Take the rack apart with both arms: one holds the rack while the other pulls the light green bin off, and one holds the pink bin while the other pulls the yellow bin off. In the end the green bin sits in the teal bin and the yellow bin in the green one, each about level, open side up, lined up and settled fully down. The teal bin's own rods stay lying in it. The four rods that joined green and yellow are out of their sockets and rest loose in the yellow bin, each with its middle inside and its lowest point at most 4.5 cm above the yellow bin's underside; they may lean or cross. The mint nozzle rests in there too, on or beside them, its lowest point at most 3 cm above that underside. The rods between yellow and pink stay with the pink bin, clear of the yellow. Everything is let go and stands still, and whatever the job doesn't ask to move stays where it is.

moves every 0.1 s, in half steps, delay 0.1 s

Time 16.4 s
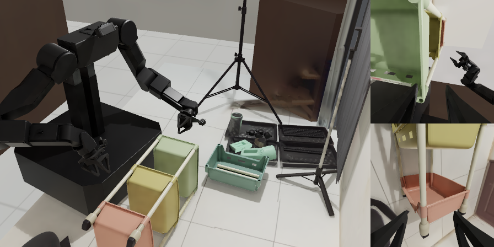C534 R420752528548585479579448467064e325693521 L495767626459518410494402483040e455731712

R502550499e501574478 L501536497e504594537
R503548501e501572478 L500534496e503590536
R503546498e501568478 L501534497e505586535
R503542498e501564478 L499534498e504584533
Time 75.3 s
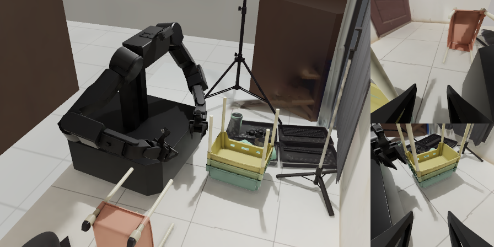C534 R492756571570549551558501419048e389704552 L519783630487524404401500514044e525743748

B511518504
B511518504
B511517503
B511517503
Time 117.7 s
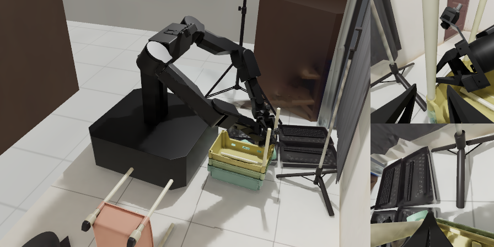C534 R626795636578561513481543411000e540715599 L621785648524514404403501476044e591710727

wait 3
R499516503 L504502485
R500530504500496500500 L510502469500498500500
R499548507 L515502451502496499500
R497556517498496501500 L527502450501494497500e492520468
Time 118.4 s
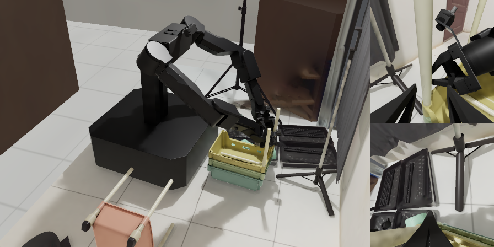C534 R628796633579560513482543411000e540715600 L621786644524514404403499475044e591711724

R488548527499494503500 L523496469498496496460e492516484
R485532529 L515496484497496497460
R490514522 L505510506502498499472
R491512518 L505512511503498501489
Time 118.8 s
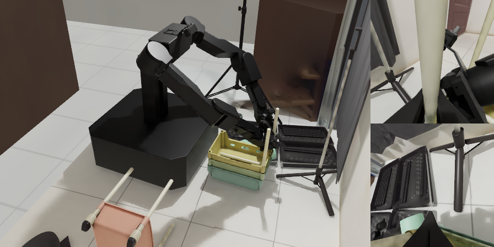C534 R629801633579560513483542411000e540718605 L624784637526513404404501474013e590712720

R491514518 L504510509501498502489
R491512518 L505510511500498500489
R480528514 L502512510
R467542511 L502512510
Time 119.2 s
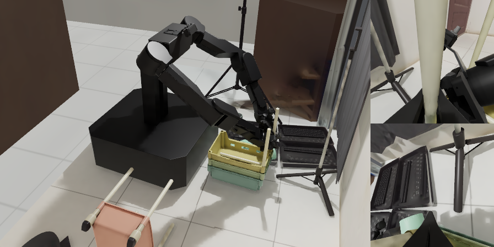C534 R629801634579559513484542411000e540718605 L624784637526512404403500474013e590712720

R455556508e474540501 L502510508
R443570505502500508500e470546501 L500508504
R434582500505504511500 L499508503
R423594501504500514500 L499506503
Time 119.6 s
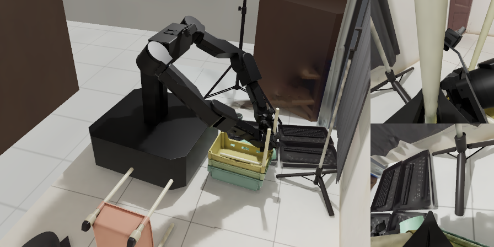C534 R629801634583555514487543411000e539720605 L624784637526512404404500473013e590712720

R424594503503500516500 L505492497497498499490
R424594503500500520500 L513474490492498497490
R424592503499500521500 L515464484488500497490
R424592503499500521500 L517456481487498495490
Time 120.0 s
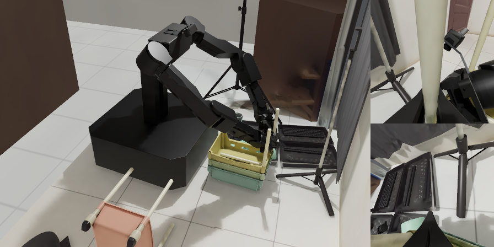C534 R629801634584552515488545411000e538721605 L624784637527512404404500473013e590713720

R424594503500500520500 L519460484489498494490
R424594503500500520500 L521452479489498494490
R424594503499502522500 L525446477486498493490
R424594503499502522500 L526444475486498493490
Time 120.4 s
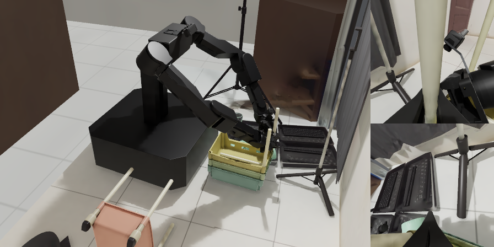C534 R629801634584552516489545411000e538721605 L624784638527510404404500473013e590713720

R422594503499500522500 L527440474484498494490
R422594503499500521500 L528434471483498492490
R422594503499500521500 L532430469483498492490
R422594503499500522500 L533426467481498491490
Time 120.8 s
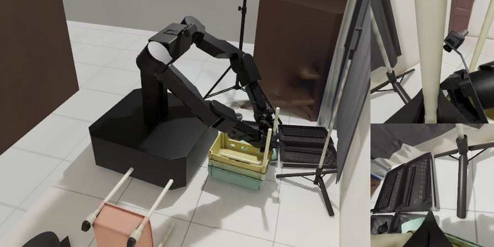C534 R629801634584552515488545411000e538721605 L624784638528509404404500472013e590713720

R422594503499500522500 L535422466481498491490
R422594503499500522500 L534422464482498491490
R422594503499500522500 L534422464482498491490
R422594503499500522500 L534424464482498491490
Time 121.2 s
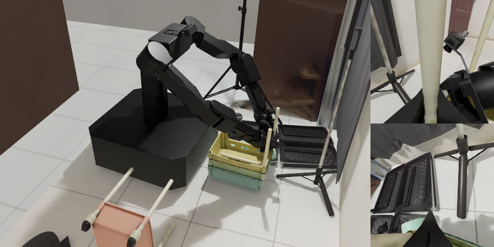C534 R629801634584552515488545411000e538721606 L624784638528508404404499472013e590713720

R422594503499500522500 L535424466482498491490
R421594502499500522500 L534424464482498491490
R421594502499500522500 L532424465483500492490
R422594503499500522500 L532426465483500492490
R422594503499500521500 L532434470487498491490
R423592505500500520500 L496516502507500501490
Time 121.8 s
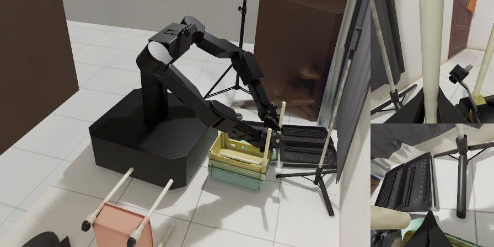C534 R629801634584552515488544411000e538721606 L632766631529493405405502470013e591710719

R420594504500500520500 L458590533515504513490
R422594503499500521500 L465574530511502510490
R422594503499500522500 L498520514
R422594503499500522500 L515488504
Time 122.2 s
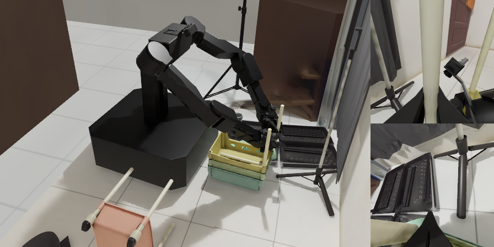C534 R629801634584552515488545411000e538721606 L627775633528499404404500472013e591711718

R422594503499500522500 L509492500
R422592503499498522500
R422592503499498521500
R422592503499500521500
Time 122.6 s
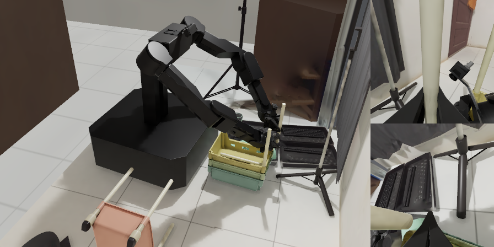C534 R629801634584552514488544411000e538721606 L629773633529498404404501471013e591710719

R422594503499500522500
R422594503501498522500
R439570502501498522500
R455548499499500521500
R466520494497500517514
R479494488498500510506
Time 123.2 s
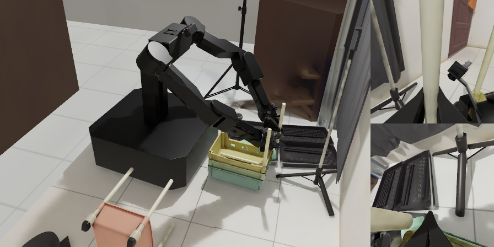C534 R629801634582556514486542410000e539720605 L629773633529498404404501471013e591710719

R488480484498498505500
R471472465493498494500
R451464461488496484507
R433464460487494482507
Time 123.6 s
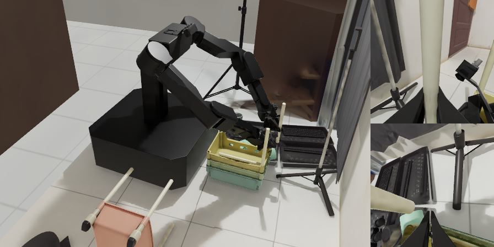C534 R623800633581557512487538409003e537719599 L629773634529498404404501471013e591710719

R454470473492496488505
R456466485491494486508
R451458476486494480508
R433462469487492482500
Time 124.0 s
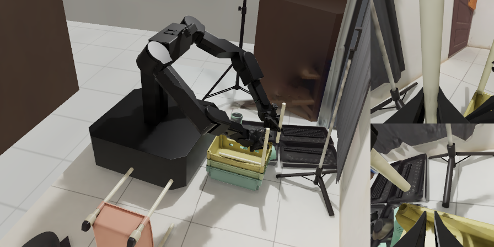C534 R613795629587548509493531405012e530718587 L629773633529498404404501471013e591710719

R451474465490496489500
R455480461490498489511 L486504504508496503490
R457474454485500483511 L476506509514492507490
R444478436483502483507 L456498510511494510490
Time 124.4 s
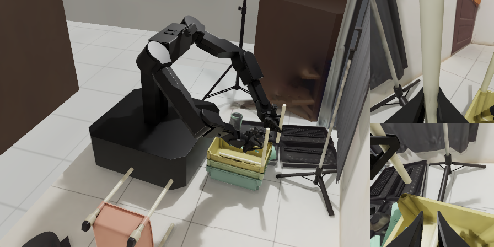C534 R603791624592539507498522402021e524717579 L629775634533503406406502467013e591710720

R460486448489502490500 L468492502505496506490
R466498450490504493514 L461488496504498509490
R470496441486504489514 L463494502513492509490
R464500418483508488508 L455490508514490511490
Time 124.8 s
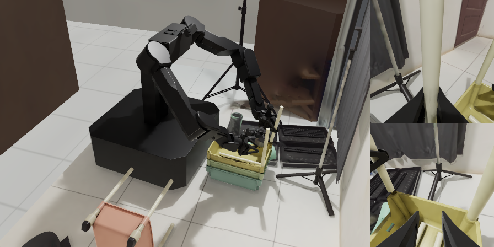C534 R597788615595531503499513401034e519716573 L624776636539514409408500460013e592708726

R471502423486508493500 L461490503506494508490
R505508436489506496505 L450492501509494509490
R539504438488506492505 L449500508519488513490
R543502431485508492500 L444492504513494514490
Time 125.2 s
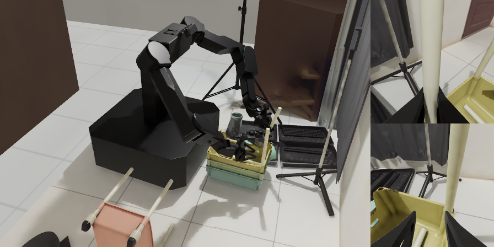C534 R594790605596527498497505400041e516717571 L618777639547527416413500451013e593706730

R558500460492504493495 L447492500512494512490
R575504481497502495495 L450500506518488514490
R571500482497504495500 L451498503512492512490
R544512477497506495481 L445500499514492516490
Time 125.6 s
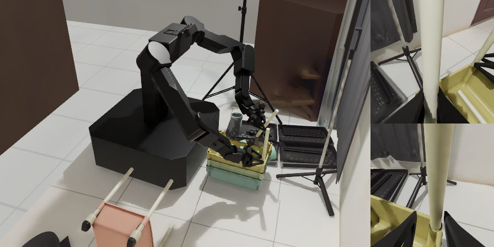C534 R603794600597525497496501400038e520719576 L610778642552541425418499442013e593705732

R521530470496504497481 L445512506523486520490
R507530477497504499491 L437508492521488521490
R503512488 L434506482517490523490
R497508488 L441512483517490523490
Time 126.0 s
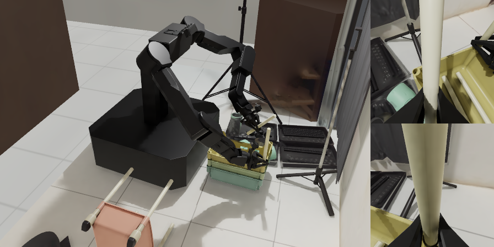C534 R608796598598522496496501400018e523721581 L602782646554561442427500431013e593706729

R497508488 L452518492518486525490
R495508489 L456522490519486526490
R495508489 L456524490518486525490
R495508489 L456530492518486525490
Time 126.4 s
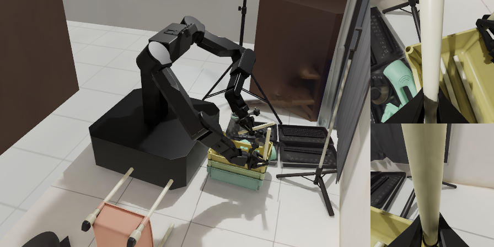C534 R608796598598522496496501400018e523721581 L594786646548578460437499423013e592708722

R495508489 L460534494519486526490
R495508489 L473540499521484526490
R495508489 L480542500521482526490
R495508489 L481548502521484526490
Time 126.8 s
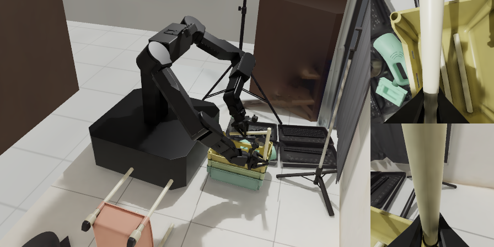C534 R608796598598522496496501400018e523721581 L585793646533592477445498416013e591710714

R495508489 L481552502519486526490
R495508489 L483556506520484528490
R495508489 L486562509520484528490
R495508489 L492570506516488526490e477534473
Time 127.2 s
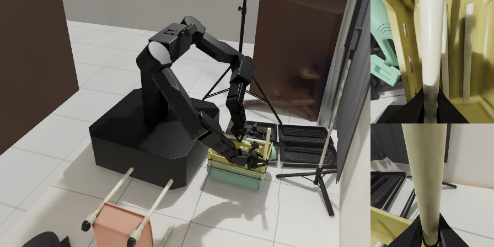C534 R608796598598522496496501400018e523721581 L579802647512599492454498411013e589713708

R495508489 L500570509516490519490e474540477
R495508489 L499568512513490514490
R496508491 L504552505508494507490
R495508489 L510540502505498502490
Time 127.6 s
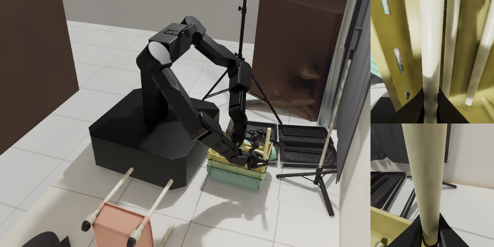C534 R608796598598522496496501400018e523721581 L576814648497600500459499409013e585718704

R495508489 L508536507505500502490
R495508489 L502536510
R495508489 L503530507504500500490
R495508489 L501526506
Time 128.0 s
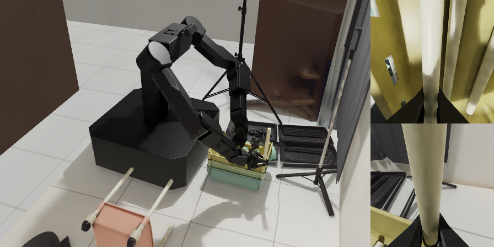C534 R608796598598522496496501400018e523721581 L577819647494600501460499408013e583720701

R495508489 L503524505504500500490
R496508491 L501524506
R495508489 L503524505504502500490
R495508489 L501518506
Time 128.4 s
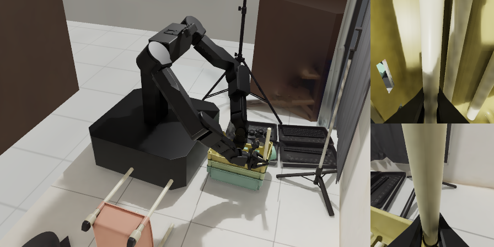C534 R608796598598522496496501400018e523721581 L577822647492600502461499408013e581722699

R495508489 L504512509504500498517e494512501
R495508489 L503508505501502497517e495512504
R495508489 L498510505500500500514
R495508489 L500506504
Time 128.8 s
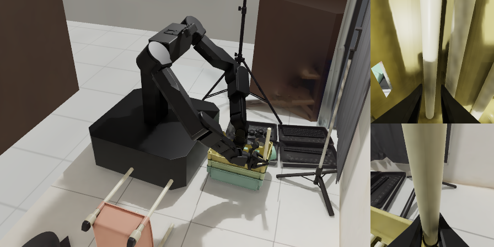C534 R608796598598522496496501400018e523721581 L576823648492600503460499408027e580723699

R495508489 L504504503
R495508489 L504504503
R495508489 L504504503
R495508489 L502504504
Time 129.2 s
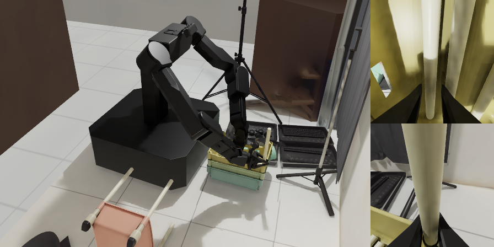C534 R608796598598522496496501400018e523721581 L577823648492600503459499409028e580723699

R495508489 L501504502
R495508489 L499504503
R495508489
R495508489
R495508489
R496508491
R495508489
R495508489 L498478496
R495508489 L496454491
R495508489 L494428483496500500500
R495508489 L500412476494500496500
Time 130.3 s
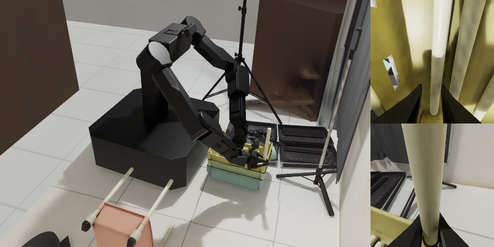C534 R608796598598522496496501400018e523721581 L577820650493600506461503408028e582722701

R495508489 L494414478491500495500
R495508489499504503481 L494420496488496488508
R495508489499504503481 L497424512487492482508
R495508494501502502487 L491444513489494490505
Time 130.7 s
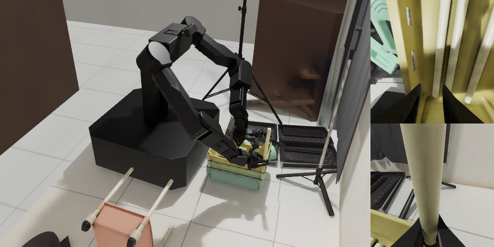C534 R608796598597522495495501400013e523721581 L580805650504600503466504406033e586717706

R494508492501502502487 L486456518489492490507
R494508492501502502487 L493454532489486481507
R492510493500502496490 L496460548489480481511
R490510493499502489490 L502470556489476485508
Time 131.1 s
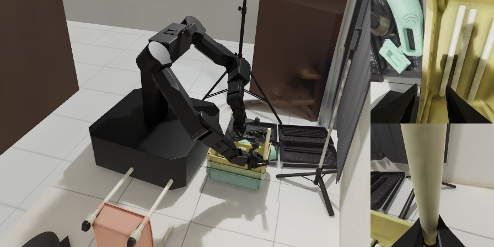C534 R608796598598521495495501400013e523721581 L582796657519598500477504403043e585721718

R489514492498502492490 L495484531491486495505
R489516496497502495490 L502496532495486498509
R487518495497502493490 L517502545495480494508
R484520494497502495490 L516506552496478497505
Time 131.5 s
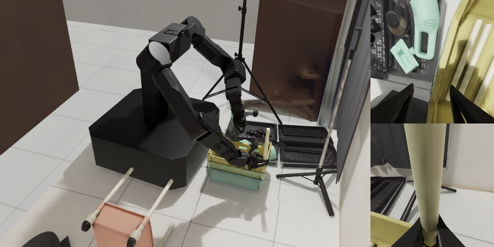C534 R608795598599514496495502400013e523723582 L584794665526596499491501400054e581727730

R484522494496502497490 L511516566500478500509
R483522492498502496490 L523512558498476496508
R483522492498504496490 L520514557499476498500
R485522492 L515518561500476500508
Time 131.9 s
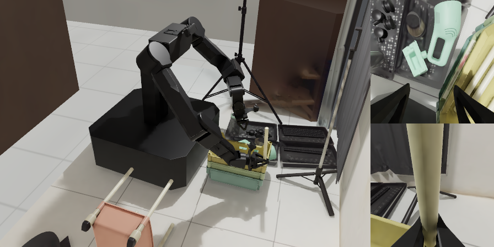C534 R608794598600506496495502400013e522724583 L588796678528596503507501400063e576730741

R486522493498502505490 L521520563499474498508
R486522493498502505490 L519522564500474500505
R488504493500502509490 L517538556501474502506
R490488493499502512490 L518550543499474503506e457534518
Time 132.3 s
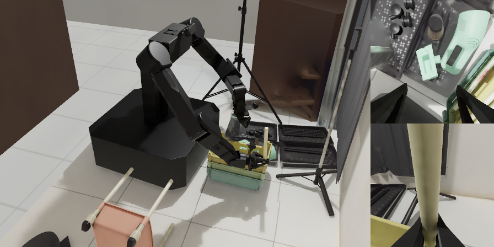C534 R609794598600506495495501400013e522724583 L591800689528596507524500403072e569734750

R493474494502500508490 L512554541500476504500e457536511
R497462495502498504490 L490556516496482511500
R502460495 L492546497497490508500
R508454494 L498536492498492505500
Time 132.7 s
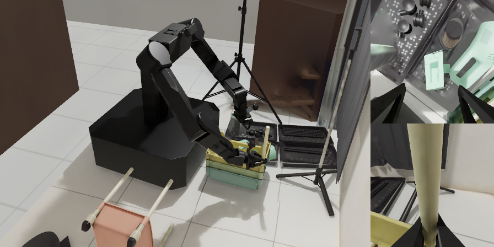C534 R606793598599514494494500400013e521722580 L593810697525596511537500407076e563739753

R507460492 L500530496498492505500
R507466492502500499490 L498526496498494505500
R506470484 L496522497500494504500
R507468477 L496520495
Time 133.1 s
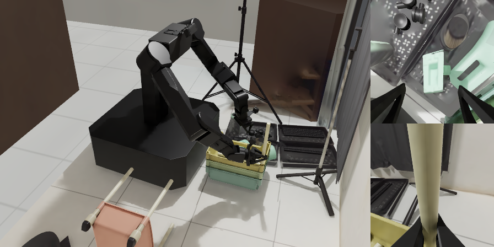C534 R606790601599515496496501400013e521720577 L594815697523597511541501409076e562740751

R507470477 L494520492497496504500
R506470480 L495518494497496504500
R506472480500504500490 L494518496
R506474480 L494512492
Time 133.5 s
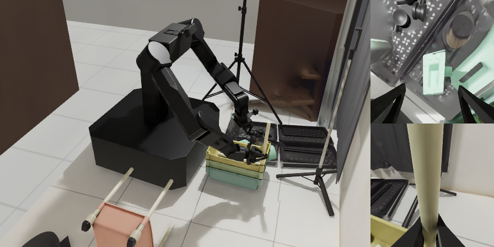C534 R606788600599516496496501400013e521718576 L594818697521597511543501410076e562741750

R507476481 L494506492
R506480480 L496504491
R506480480 L496504491
R506480480 L496504491
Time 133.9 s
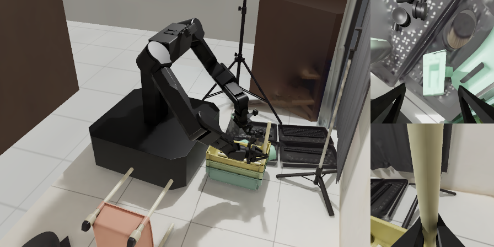C534 R606787600599516496495501400013e521717576 L594819697521597511544501410076e562741750

R506484484 L496502491
R503492492 L497502493
hold
hold
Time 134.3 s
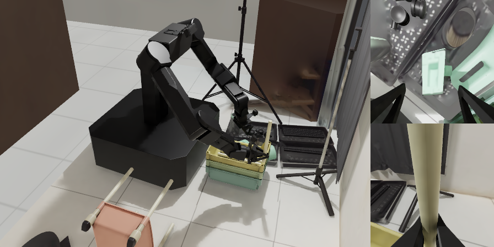C534 R607785598599515495495500400013e521716574 L593819696521597511544501410076e561741750

hold
hold
hold
hold
